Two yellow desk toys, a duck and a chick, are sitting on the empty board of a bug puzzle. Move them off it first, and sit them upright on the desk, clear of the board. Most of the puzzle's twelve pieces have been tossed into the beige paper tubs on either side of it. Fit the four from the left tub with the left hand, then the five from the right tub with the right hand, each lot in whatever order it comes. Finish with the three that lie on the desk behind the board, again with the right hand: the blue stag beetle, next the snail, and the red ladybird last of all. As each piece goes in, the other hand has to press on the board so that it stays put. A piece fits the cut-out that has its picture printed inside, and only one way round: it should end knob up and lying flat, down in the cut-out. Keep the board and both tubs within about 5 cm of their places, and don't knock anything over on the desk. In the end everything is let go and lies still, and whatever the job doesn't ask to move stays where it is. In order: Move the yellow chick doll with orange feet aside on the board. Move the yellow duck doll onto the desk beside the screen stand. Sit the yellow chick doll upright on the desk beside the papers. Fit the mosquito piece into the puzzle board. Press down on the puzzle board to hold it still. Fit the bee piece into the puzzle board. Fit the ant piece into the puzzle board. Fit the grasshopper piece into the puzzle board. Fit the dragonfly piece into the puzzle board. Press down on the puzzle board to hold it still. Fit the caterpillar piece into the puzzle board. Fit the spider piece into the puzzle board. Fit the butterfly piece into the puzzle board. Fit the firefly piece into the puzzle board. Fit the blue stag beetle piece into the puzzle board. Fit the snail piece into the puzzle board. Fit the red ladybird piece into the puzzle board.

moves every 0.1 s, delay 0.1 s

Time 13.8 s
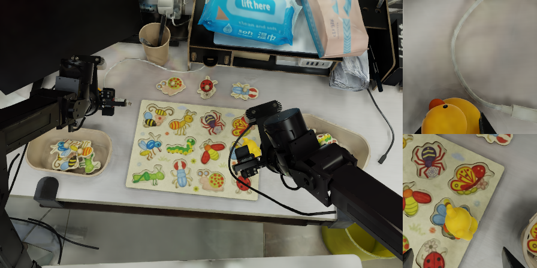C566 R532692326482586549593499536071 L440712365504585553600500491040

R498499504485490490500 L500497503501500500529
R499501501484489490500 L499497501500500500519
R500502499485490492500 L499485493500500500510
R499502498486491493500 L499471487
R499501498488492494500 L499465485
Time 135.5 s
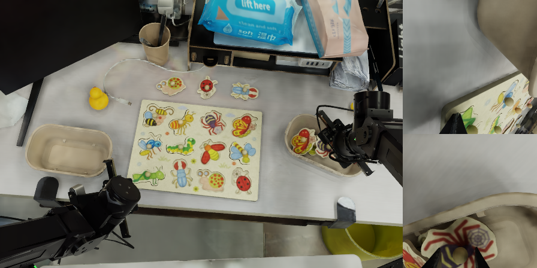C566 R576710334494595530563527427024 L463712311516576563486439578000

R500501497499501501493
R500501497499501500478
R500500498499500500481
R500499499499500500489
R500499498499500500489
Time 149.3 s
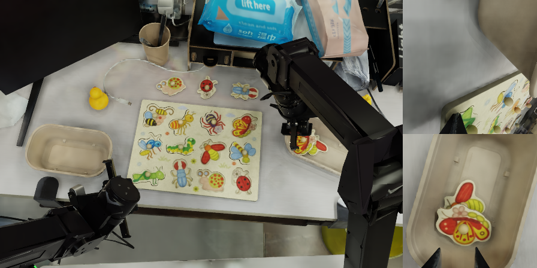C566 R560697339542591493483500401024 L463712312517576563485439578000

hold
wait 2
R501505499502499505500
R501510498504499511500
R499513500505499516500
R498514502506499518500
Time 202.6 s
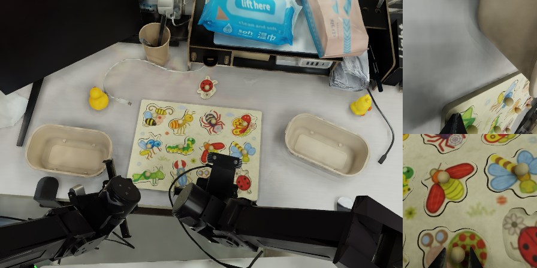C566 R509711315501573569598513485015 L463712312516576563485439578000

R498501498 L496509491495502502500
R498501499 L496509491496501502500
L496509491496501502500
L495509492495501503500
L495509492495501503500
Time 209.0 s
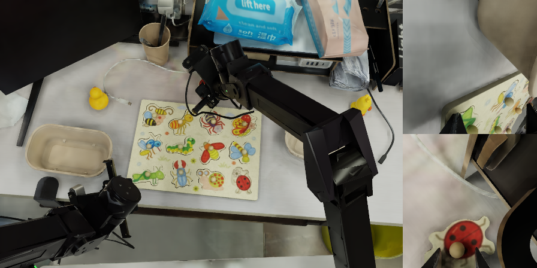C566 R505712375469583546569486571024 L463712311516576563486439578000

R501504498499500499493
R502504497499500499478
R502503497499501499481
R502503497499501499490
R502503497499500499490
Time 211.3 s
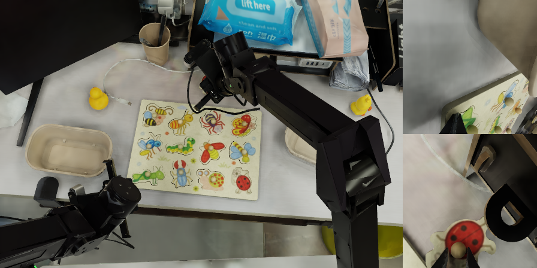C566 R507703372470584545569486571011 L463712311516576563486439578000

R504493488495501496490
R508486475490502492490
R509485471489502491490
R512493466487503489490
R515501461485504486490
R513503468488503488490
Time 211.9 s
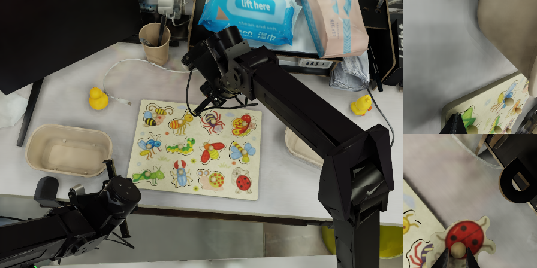C566 R509697361481592535569487571011 L463712311516576563486439578000

R513502468488503489490
R515503465486504487490
R512503470488503489490
R513505468488503488490
R516507464486503486490
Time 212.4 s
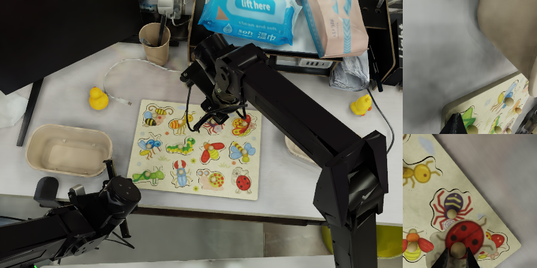C566 R513696348497598519570488570011 L463712311516576563486439578000

R513507469488503488490
R513507467487503487490
R516507464486504485490
R514506469488503487490
R514507468488503487490
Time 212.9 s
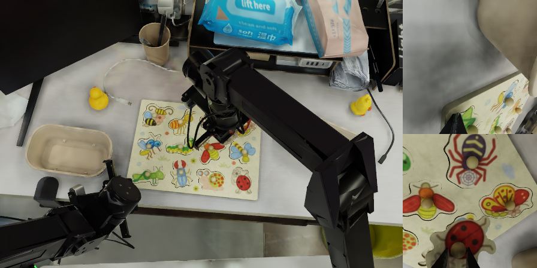C566 R517697334515599502571488569011 L463712311516576563486439578000

R516509464487503485490
R514509468488502487490
R514512470488502487490
R514514473489503488490
R514515473489502488490
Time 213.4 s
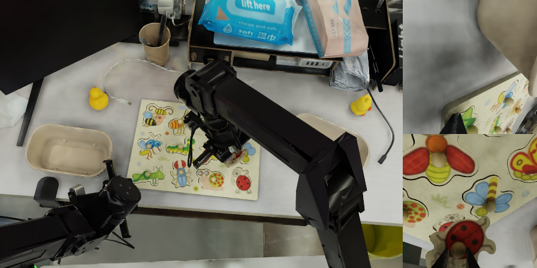C566 R520700322529595487572487568011 L463712311516576563486439578000

R512512477491502490490
R509508483493501492490
R507504489503522490490
R506502492513543487490
R507502494519556484490
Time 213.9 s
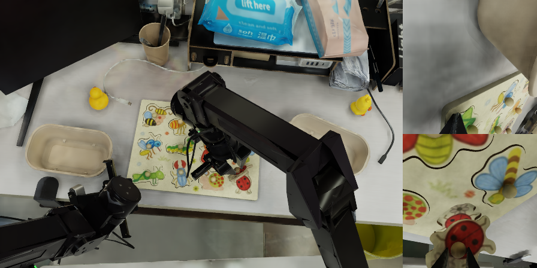C566 R522703316536591480581479555011 L463712311516576563486439578000

R507502494520559484490
R507501494521559484490
R506501494521560484490
R505500495522560484490
R505500495522560484490
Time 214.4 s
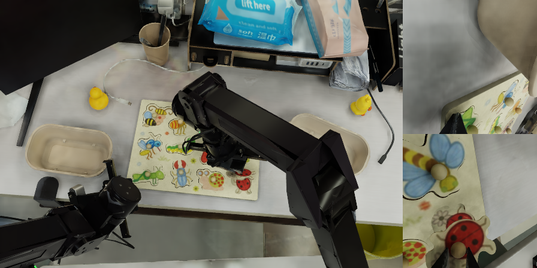C566 R523704316537590479582457462011 L463712311516576563486439578000

R505500495522560484490
R505500495522560484490
R505499495522560484490
R505499495522559484490
R506504495513538489490 L500502499499500499500
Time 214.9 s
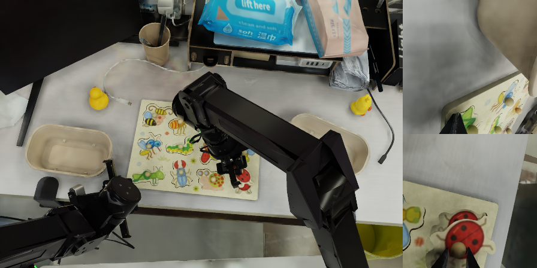C566 R523704316537591479505475403011 L463712311516576563486439578000

R506508494504517493490 L499503497498500500500
R505509495499505496490 L499504496
R505507495497501497490 L499504496
R506508494497500497490 L498505495497501501500
R507509494496500497490 L497507494496501502500
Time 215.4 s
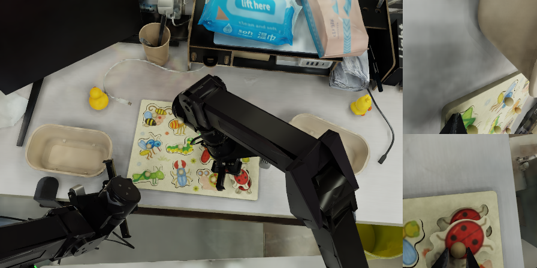C566 R523706316536591479480486403011 L463712311516576563485439578000

R506510494497500497490 L497508492496501502500
R506510495497500497490 L496509491495501502500
R506508494496500496490 L496509492495501502500
R506505494496500496490 L496508492495501502500
R507503494496500496490 L497508491496502502500
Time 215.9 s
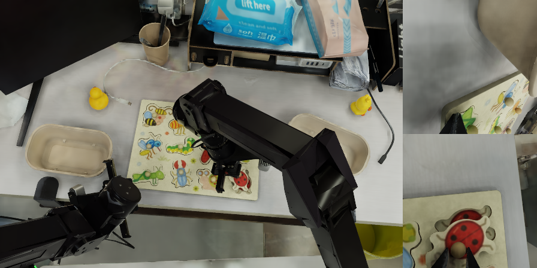C566 R523709316536591479480486403011 L463712311516576563486439578000

R506501494497500497490 L497509491496502502500
R506501494497500497490 L496508492495501502500
R506501495497500497490 L496508492495501502500
R504501497498500498490 L496509492495501502500
R502501498 L497509491496501502500
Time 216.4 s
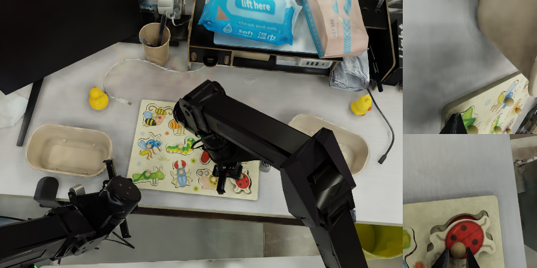C566 R524709315538590477480484403011 L463712311516576563486439578000

L497508491496501501500
L496508492496501502500
L496508492495501502500
L496508492495501502500
L496509492495502502500
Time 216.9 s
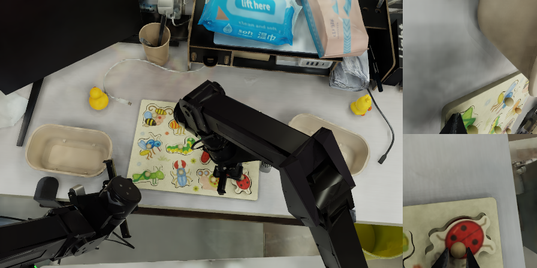C566 R525709314538589477480483403011 L463712311516576563486439578000

L497508491495502501500
R500503501 L497508491496502501500
R500506501 L497509492496501502500
R502505502 L496508492496501502500
R504502502 L496508492495501502500
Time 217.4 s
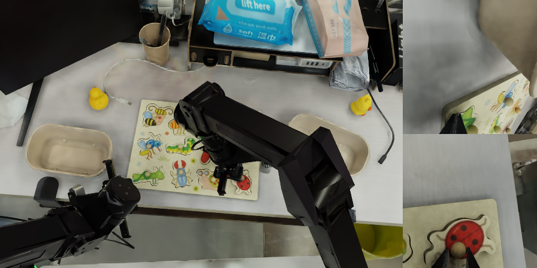C566 R525710314539589476480483404011 L463712311516576563485439578000

R503502502 L496509492495501502500
R503502502 L497509492495501502500
R503504502500499500509 L497508492496502502500
R502505502 L497508492496502502500
R500506503 L496508492496501502500
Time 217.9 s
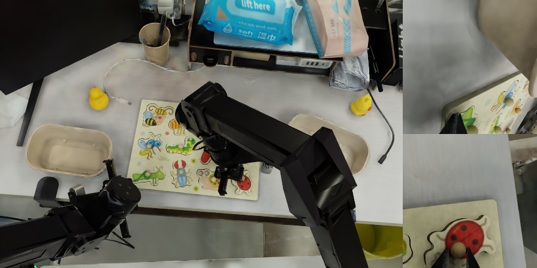C566 R525710314538590476479483404011 L463712311516576563485439578000

R498506502501499500500 L496508492495501502500
R499505502 L496508492495501502500
R499504503 L496509491496501502500
R500502502501500500514 L496508491496501502500
R500500501500500499500 L496508492496501502500
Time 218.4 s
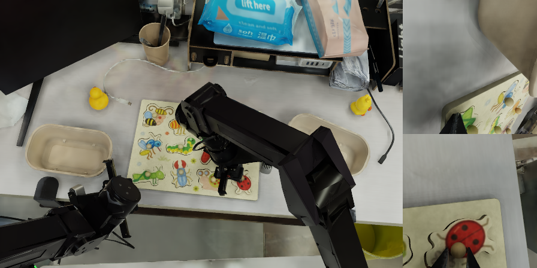C566 R525711314538589476480483404014 L463712311516576563485439578000

R500500501500499499496 L496509492495501502500
R499501502501499500491 L496508492495501502500
R499500502501500501495 L496508492495501502500
R499500502 L496508491496502502500
R499500502 L497508491496502502500
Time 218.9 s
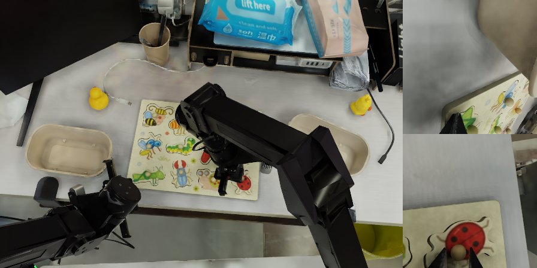C566 R525711314539589476479483404015 L463712311516576563485439578000

R499500502 L497509492496501502500
R499500501 L496508492495501502500
L496508492495501502500
L497509492495502502500
L497508492496501502500
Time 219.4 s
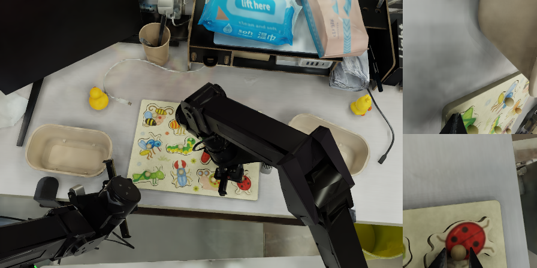C566 R525712314538589476480483404015 L463712311516576563486439578000

L497508492496501502500
L496508492496501502500
L496508492496501502500
L496508492496501502500
R500500500500500500485 L496508492496501502500
R500500500500500500485 L496508492496501502500
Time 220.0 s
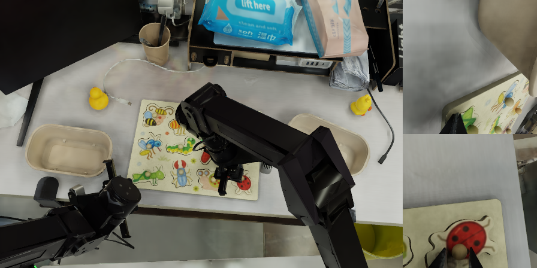C566 R525712315538589476480483404013 L463712311516576563486439578000

R500500500500500499490 L496508492495501502500
R500500500500500499490 L496508492496501502500
R500500500500500500490 L496508492496501502500
R500498499494499499490 L496508492496501502500
R501497499488498499490 L496508492496501502500
R501498501489498500490 L496508492496501502500
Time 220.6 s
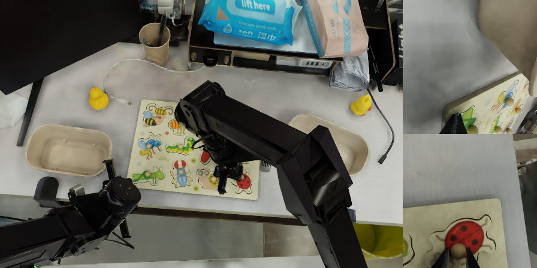C566 R525711315539588474480480404011 L463712311516576563486439578000

R500498503494499500490 L496508492495501502500
R501499503 L496508492495501502500
L496509492496501502500
R501501500499500499509 L497509492496502502500
R501503500 L497508492496502502500
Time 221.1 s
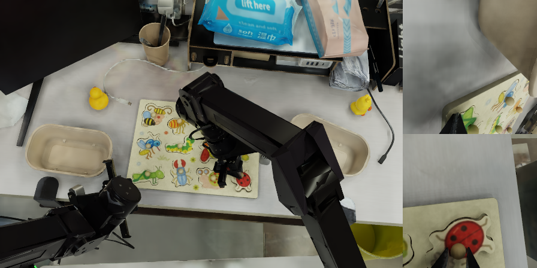C566 R525711316538587468481474405011 L463712311516576563485439578000

R500505499500500500500 L497508492495502502500
R500506499 L497508492495502502500
R499505499 L497508492495502502500
R498503500 L497508492496502501500
R499502499500500501514 L497509492496502501500
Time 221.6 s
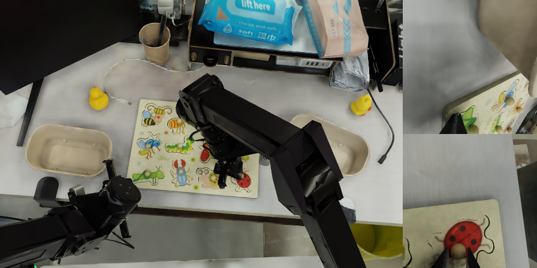C566 R525712316539586468481473406012 L463712311516576563485439578000

R500500497 L497508492496502502500
R500500499500499500496 L497508492495501502500
R500502502501499500491 L497508492495501502500
R501501501501500500495 L497508492496501502500
L497508492496502502500
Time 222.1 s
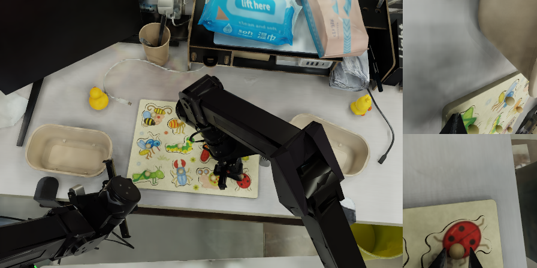C566 R525712315539586468481473405015 L463712311516576562486439578000

L497508492496501502500
L497508492496501502500
L496508492496501502500
L496508492496501501500
L496508492496501501500
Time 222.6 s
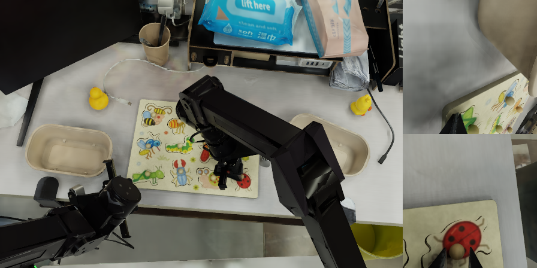C566 R525712315539587468481474405015 L463712311516576563486439578000

L497508492495501502500
L497509492495502502500
L497509492495502502500
L497508492496501501500
L497508492495501501500
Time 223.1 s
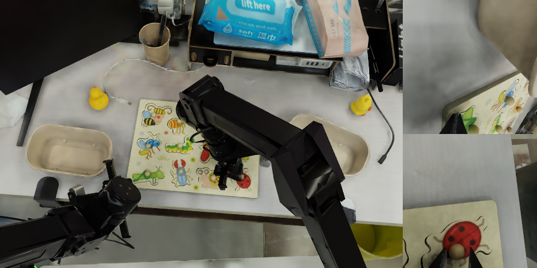C566 R525712315539587468481474405015 L463712311516576563486439578000

R500497500500500500510 L497508492495501501500
R500494500500500500510 L497508492495502502500
R500486501500500500506 L497508492496502502500
R499478501 L497508492496501502500
R510470494502500502536 L497508492496501502500
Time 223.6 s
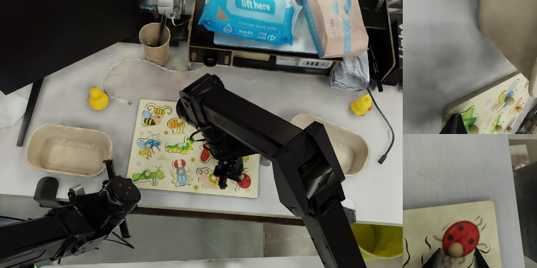C566 R525710315539586468481473405024 L463712311516576563486439578000

R520468488503500504536 L497508492496501502500
R515478491503499504522 L497508492496501502500
R514481492503499504505 L499502497498501500500
R518479489504499505500 L502496501500500498500
R514480492503500504500 L503496501
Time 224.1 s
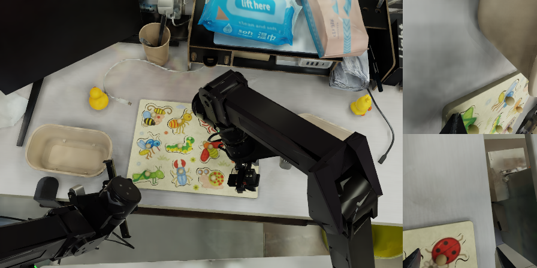C566 R533699310534590472482477404059 L463712311516576563486439578000

R505489498502500503500 L502482501
R500498499 L502467501
L503457505504499498500
R499498500 L497459503503499498540
R499498499 L489467499500499499540
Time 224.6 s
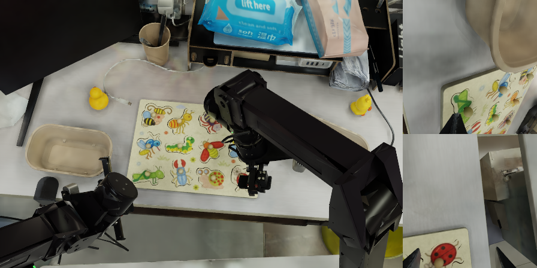C566 R535695309532591474483478404059 L462704308516580558488443581006

R499498499 L488472497498499499540
L495479502501499498529
L497481503502499498516
L498480504503499498505
L498478506503500498500
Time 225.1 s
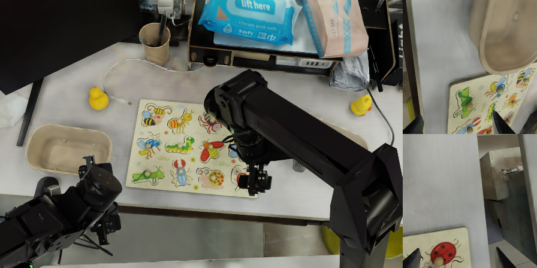C566 R535695309531591474483479404059 L456698304513585551488450586060

L499480506503500498500
L500482507504500498500
L501482507504499497500
L501482508505499497500
L501482508505499497500
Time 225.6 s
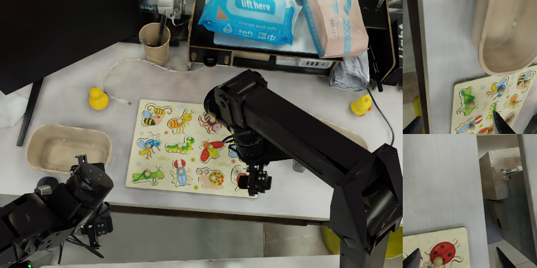C566 R535695309531591474483478404059 L453695302512587548489454588060

L501483508505499497500
L503485510505500497500
L505486511506500497500
L506487511507500497500
L506487511507499497500
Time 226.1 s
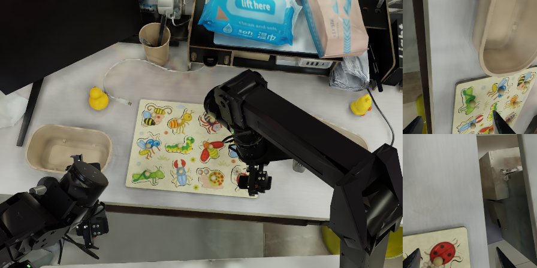C566 R535695309531591474483478404059 L452693301512588546489455589060

L506487512507499497500
L505487512507499497500
L504490510506499498500
L502494507504499499500
L501496504
